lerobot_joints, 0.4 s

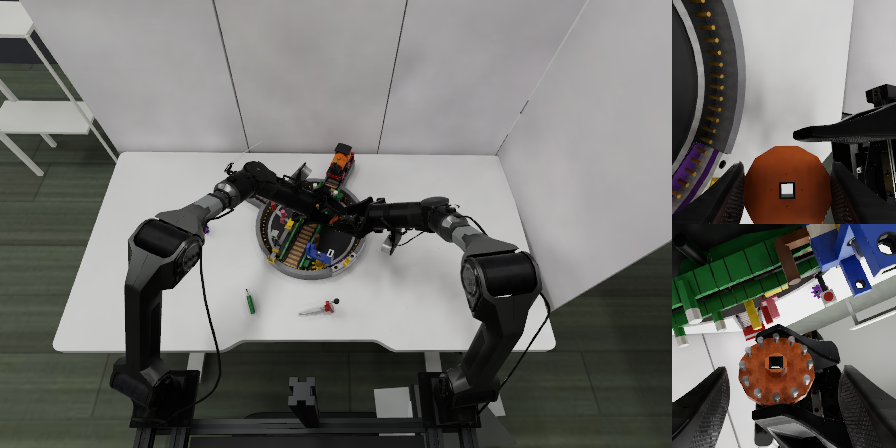R joints 9 108 -61 82 54 81, 370 -73 156, 24 84 -48, -83 44 35, 61. L joints -24 124 -94 -64 59 11, 384 -49 146, -5 -83 -55, 3 -55 83, 45. Camera -106 -36 939, 51 -2 -86, 1 -100 3
{"right_j1.pos": 8.5, "right_j2.pos": 107.8, "right_j3.pos": -60.8, "right_j4.pos": 82.2, "right_j5.pos": 53.9, "right_j6.pos": 81.4, "right_grip.pos": 62, "left_j1.pos": -24.2, "left_j2.pos": 124.5, "left_j3.pos": -94.0, "left_j4.pos": -64.1, "left_j5.pos": 58.5, "left_j6.pos": 10.8, "left_grip.pos": 46}

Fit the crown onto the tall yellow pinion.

{"right_j1.pos": 10.5, "right_j2.pos": 109.6, "right_j3.pos": -61.7, "right_j4.pos": 84.3, "right_j5.pos": 51.3, "right_j6.pos": 79.6, "right_grip.pos": 62, "left_j1.pos": -24.2, "left_j2.pos": 124.5, "left_j3.pos": -94.0, "left_j4.pos": -64.1, "left_j5.pos": 58.5, "left_j6.pos": 10.8, "left_grip.pos": 0}
